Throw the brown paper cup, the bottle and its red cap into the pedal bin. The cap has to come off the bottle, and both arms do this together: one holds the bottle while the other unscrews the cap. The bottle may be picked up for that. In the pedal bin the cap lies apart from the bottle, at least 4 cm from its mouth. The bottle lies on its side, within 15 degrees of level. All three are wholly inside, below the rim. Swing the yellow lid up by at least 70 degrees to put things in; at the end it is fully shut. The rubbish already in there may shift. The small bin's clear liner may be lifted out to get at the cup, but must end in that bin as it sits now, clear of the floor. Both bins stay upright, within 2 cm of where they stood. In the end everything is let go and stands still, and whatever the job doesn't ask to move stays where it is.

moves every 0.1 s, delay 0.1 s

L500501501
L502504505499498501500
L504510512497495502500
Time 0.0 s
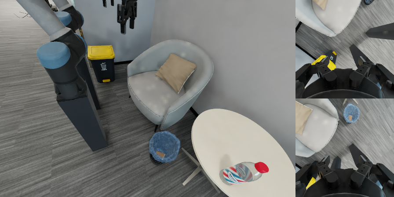C547 R478551402497600499469498405085 L431552516496600501464500407085

L506517520495491503500
L507525530493487504500
L507533541491483504500
L506541552489479504500
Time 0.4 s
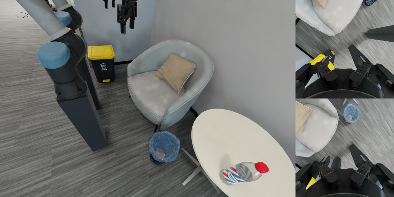C547 R478551402497600499469498405085 L433557522493600496472495404085

L503549563487476504500
L497557574484472503500
L489565584483470502500
L478573593481467500500
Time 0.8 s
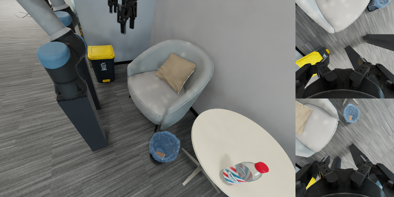C547 R478551402497600499469498405085 L434569537493598484493483402085

L465580600480465498500
L468563578485472498500
L457567579485471496500
L444572580484469494500
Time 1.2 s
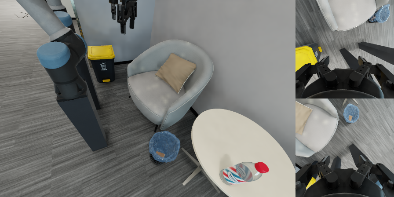C547 R478551402497600499469498405085 L427586559500595468518469407085

L427582584483465492500
L438566566487472493500
L425571564487470491500
L414575559488468489500
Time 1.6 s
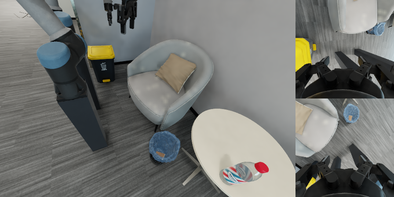C547 R478551402497600499469498405085 L412603577515590459539456419085

L429560545491475491500
L417567542490472489500
L407571536491470488500
L424557526493475490500
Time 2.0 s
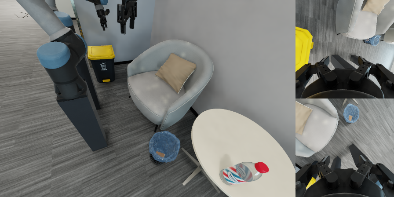C547 R478551402497600499469498405085 L393619589533584457552446434085

L414562521493473488500
L409564514494471488500
L402568507495469486500
L400569500496468486500
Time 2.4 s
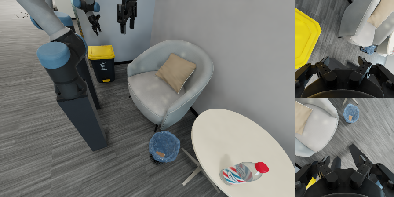C547 R478551402497600499469498405085 L371634594550578463560437450085

L405565493497470486500
L415559487498473488500
L428550484499476489500
L443540484499481492500
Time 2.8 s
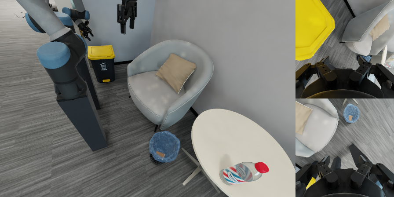C547 R478551402497600499469498405085 L349649593566571476563430467085

L459529486500486494500
L474519490500491496500
L486511493500495498500
L493506495499497498500
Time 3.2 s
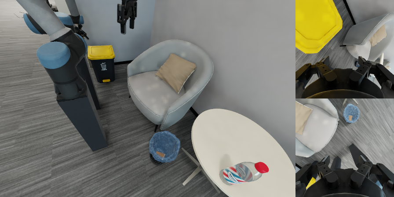C547 R478551402497600499469498405085 L340655591572568484563427473085

L497504496
L499503496
L500502497
L500501498
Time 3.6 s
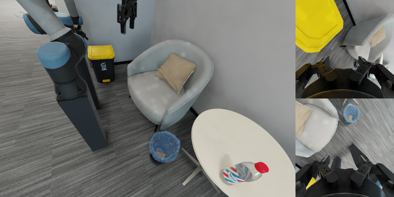C547 R478551402497600499469498405085 L339656590573567484562426474085

hold
L498505504500499499500
L492518516499494497500
L482537532497487494500
L470559547495480490500
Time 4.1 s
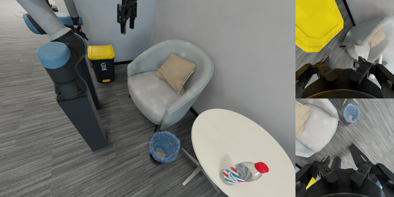C547 R478551402497600499469498405085 L338659592574565485562425477085

L459580556494474487500
L452595555493470484500
L450601548493470484500
L453595536494472485500
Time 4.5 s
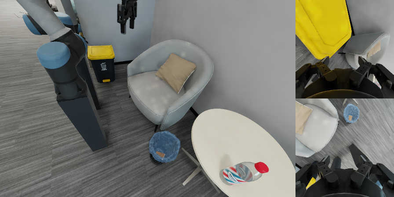C547 R478551402497600499469498405085 L328678605583556500556417494085

L463576524496478488500
L475552514497485492500
L485531508499491495500
L493516504499496497500
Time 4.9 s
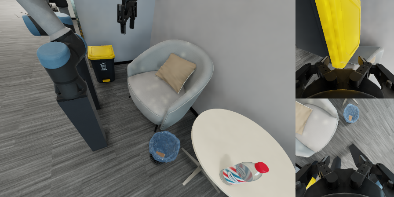C547 R478551402497600499469498405085 L320695610587548513547412507085

L497507503
L498503502
hold
hold
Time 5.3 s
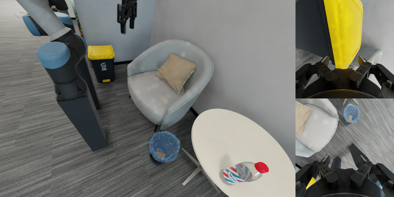C547 R478551402497600499469498405085 L319697611587547514546412508085

hold
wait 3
L505503500
L509507501
L513512501
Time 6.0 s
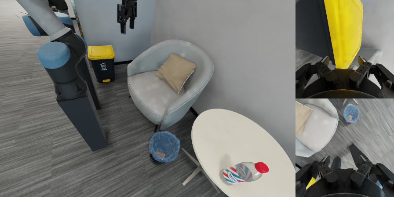C547 R478551402497600499469498405085 L319698611587547514546412508085

L515513501
L516513501
L516513501
L516511501
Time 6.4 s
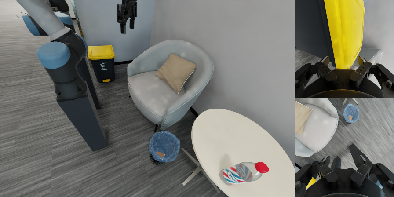C547 R478551402497600499469498405085 L322701611587547514546412508085

L516509501
L515507502
L515505502
L513502501
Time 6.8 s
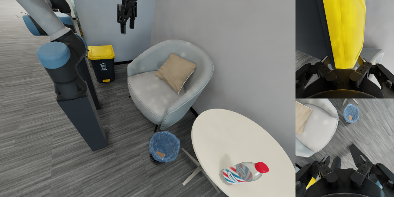C547 R478551402497600499469498405085 L325703612587547514546412507085

L511499500
L508492500498501499500
L506486500496501499500
L504486500496501499500
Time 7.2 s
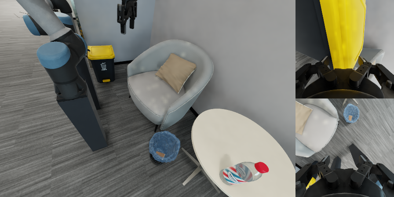C547 R478551402497600499469498405085 L328702612587547513546412508085

L503483502495500498500
L502482502494500498500
L501480504493499497500
L501477505491499497500
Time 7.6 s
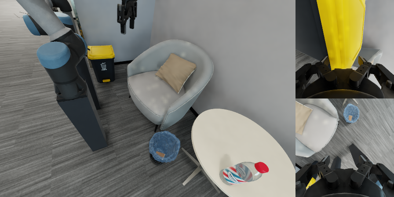C547 R478551402497600499469498405085 L328699612588546511545411512085

L501476506490498496500
L501475507490498496500
L500474509490497495500
L500473510490496494500
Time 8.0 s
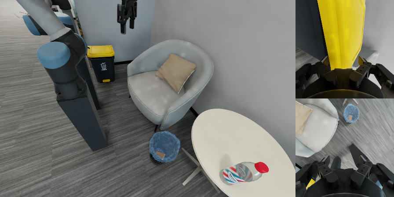C547 R478551402497600499469498405085 L328694613589544509541411521085

L499473511490495494500
L499474511490494494500
L498475512491494495500
L498475513491494495500
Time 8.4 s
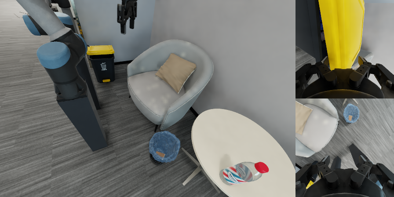C547 R478551402497600499469498405085 L328689614591540508536412530085

L497475514490494495500
L497474515490493495500
L496474515490493495500
L496475515491494495500
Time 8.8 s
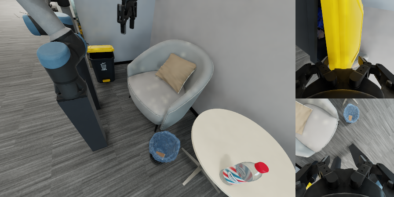C547 R478551402497600499469498405085 L328684617592537510530413540085

L496476515491494495500
L496476515491494495500
L495477516491494495500
L495477516490493496500
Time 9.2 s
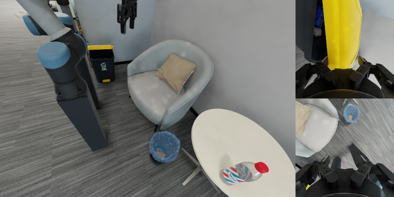C547 R478551402497600499469498405085 L327679619593534511525416548085

L494476517490493496500
L494476518490493496500
L493476519489493496500
L494478518490493496500
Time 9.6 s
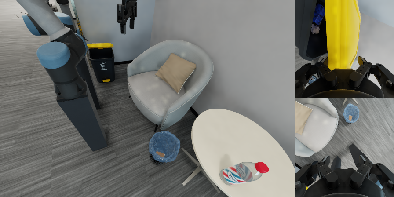C547 R478551402497600499469498405085 L326675622594532514519420557085

L494478517491494497500
L494479517491494497500
L493479518491494497500
L493479518491493497500
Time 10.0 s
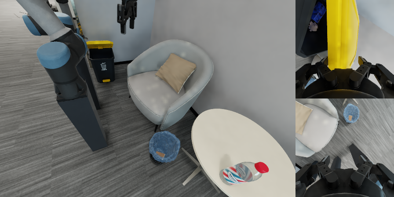C547 R478551402497600499469498405085 L324671626594530516513425565085

L492479520490493497500
L492479520490493497500
L491479521489493498500
L492480520490494498500
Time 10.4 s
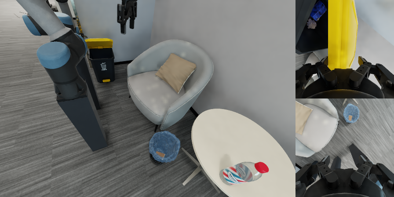C547 R478551402497600499469498405085 L323667630594529518508431572085

L492481520491494498500
L491481520491494498500
L491482520491494498500
L491482520491493498500
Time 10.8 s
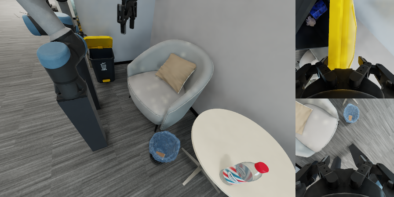C547 R478551402497600499469498405085 L321664634593529520503437578085

L491482521490493499500
L490483522490493499500
L490483523490493499500
L491484522491494499500
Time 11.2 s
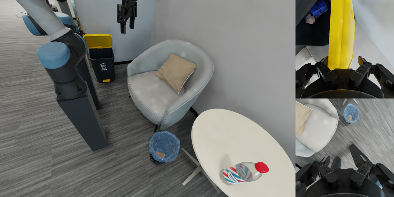C547 R478551402497600499469498405085 L319661638593530523497445583085

L491484522491494499500
L491485521491494499500
L491485522491494499500
L491485522490494500500
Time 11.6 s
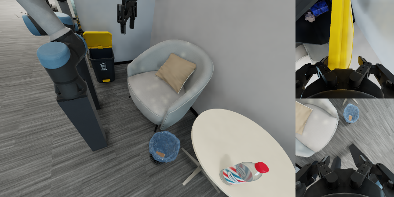C547 R478551402497600499469498405085 L317659642592531525492452588085

L490486523490494500500
L490487523489494500500
L490488524489494500500
L491489522490495500500
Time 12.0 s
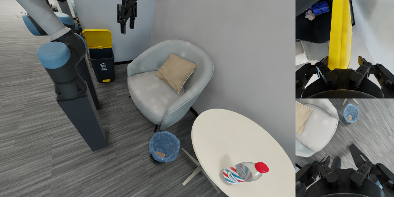C547 R478551402497600499469498405085 L315656647591533527488461591085

L492490522490495500500
L492492521490496500500
L493494521490496501500
L493495521490496501500
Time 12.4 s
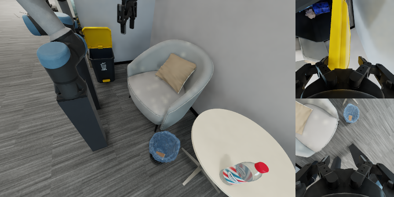C547 R478551402497600499469498405085 L312654652589535527484468593085

L493496521489496501500
L493497521489496501500
L493498522489495500500
L493498522488495500500
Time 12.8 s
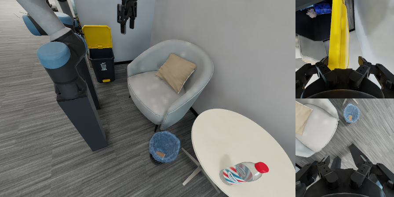C547 R478551402497600499469498405085 L310653657588539527481477595085

L493498523488495500500
L494499521489496501500
L492498516491497501500
L491497511492498501500
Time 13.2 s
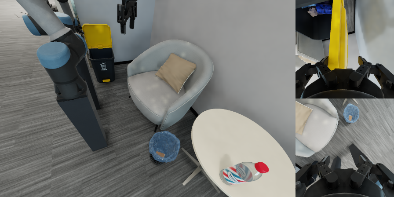C547 R478551402497600499469498405085 L308652662587541527477486596085

L489496505495499500500
L489495500497499500500
L488495497
L488495495
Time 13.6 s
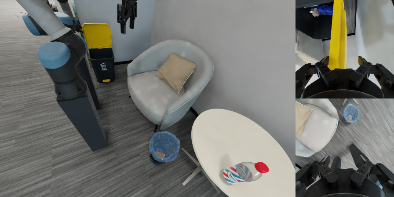C547 R478551402497600499469498405085 L306652663587543526476490596085

L488493495
L489492496
L490491496
L490491497
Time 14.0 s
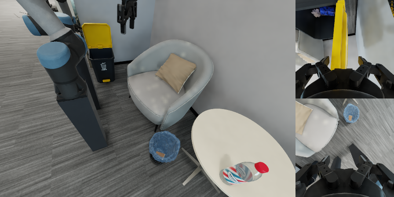C547 R478551402497600499469498405085 L303651662587542526476490596085

L491491497
L492491498
L493491498
L493492499
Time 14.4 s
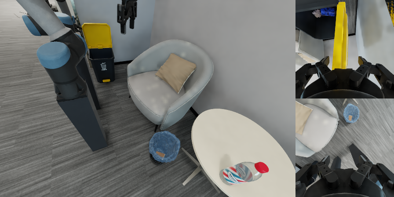C547 R478551402497600499469498405085 L301651660587542526476490596085

L494492499
L494492499
L494492499
L495492500
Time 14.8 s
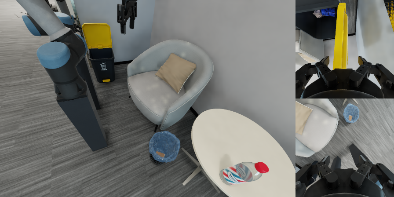C547 R478551402497600499469498405085 L300650660587542526476490596085

L495493500
L495493500
L495493500
L495493500
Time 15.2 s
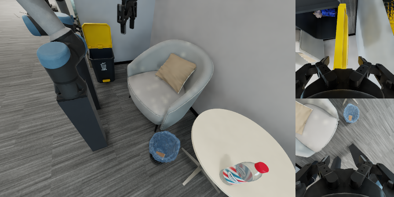C547 R478551402497600499469498405085 L299650659587542526476490596085

L495492500
L495492500
L495492500
L495492500
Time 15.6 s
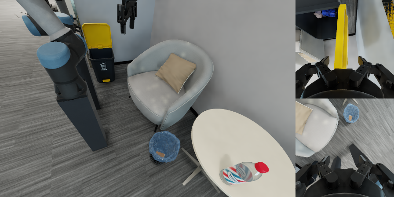C547 R478551402497600499469498405085 L299649659587542526476490596085

L496493501
L497493501
L498494502
L498494502
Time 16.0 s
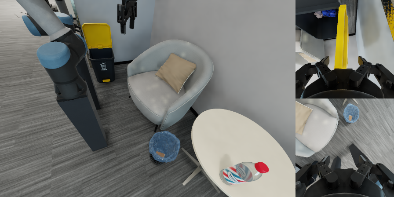C547 R478551402497600499469498405085 L298649658587542526476490596085

L498494502
L499495502
L499496501
L499497501
hold
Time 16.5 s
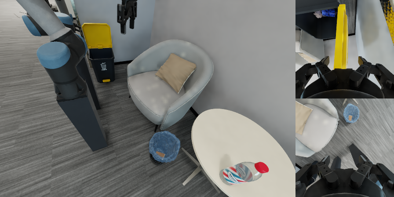C547 R478551402497600499469498405085 L298647659586543527476490596085

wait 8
R502500500
R509500499500500499500
R519501497500501497500
R532501495501501495500
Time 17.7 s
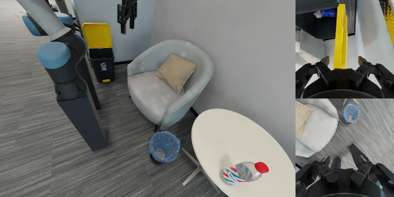C547 R479552402497600499469498405085 L297647659586543527476489596085

R546502492501501493500
R560503488501502491500
R574505484501502489500
R586507480501502487500
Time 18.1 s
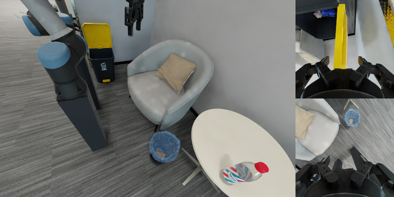C547 R491553400503600500468501405085 L297647659586543527476489596085

R596509475501502486500
R605511469501503484500
R612514462501503482500
R618518455500503481500
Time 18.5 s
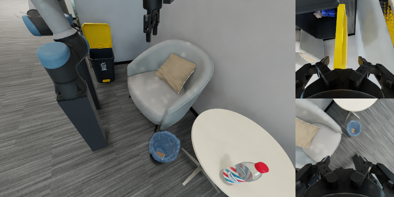C547 R514555394515599501467506406085 L297647659586543527476489596085

R621522448499503480500
R593518457499502484500
R594521452498502484500
R595524445498503483500
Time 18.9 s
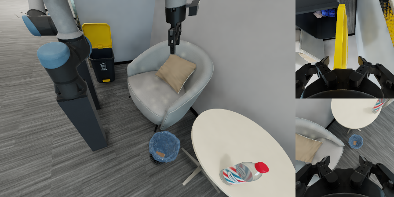C547 R540560383530596500466511407085 L297647659586543527476490596085

R602530435497503481500
R606536425496503478500
R582529439496502483500
R579533434495503482500
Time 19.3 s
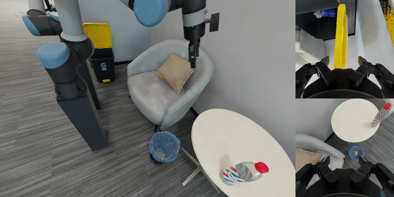C547 R565567368544590497465514407085 L297647659586543527476490596085

R576537429494503482500
R577544420493503480500
R575550411492503479500
R568555407491503478500
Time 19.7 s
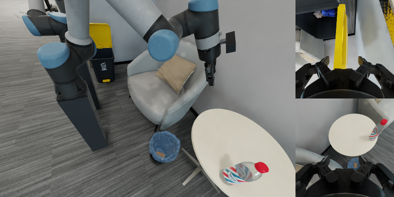C547 R583576351557582492465515407085 L297647659586543527476490596085

R558558405490503478500
R548560406489504479500
R537561409488504479500
R526561413487504480500
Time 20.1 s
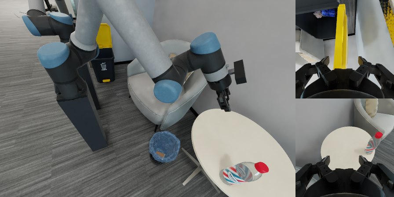C547 R597590329571569484465513407085 L297647659586543527476490596085

R516560419487504481500
R507559425487503483500
R500557432487503484500
R494554439488503486500
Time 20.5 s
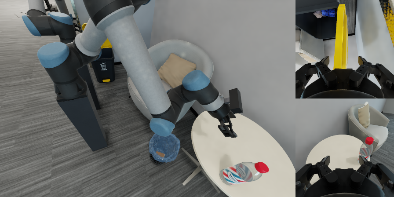C547 R601605309580555475464509407085 L297647659586543527476490596085

R489551446488503487500
R485547453489503488500
R483542460490503489500
R483537467491503491500
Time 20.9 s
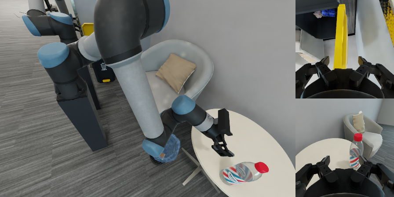C547 R599617297584543468463504407085 L297647659586543527476490596085

R484531473492502493500
R487524479494502494500
R490518485496501496500
R493511491497501497500
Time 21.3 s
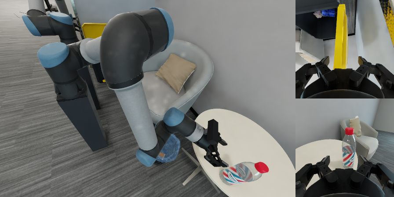C547 R595623291586536464461501408085 L297647659586543527476490596085

R496507495
R498504497
R499502498
R499502498
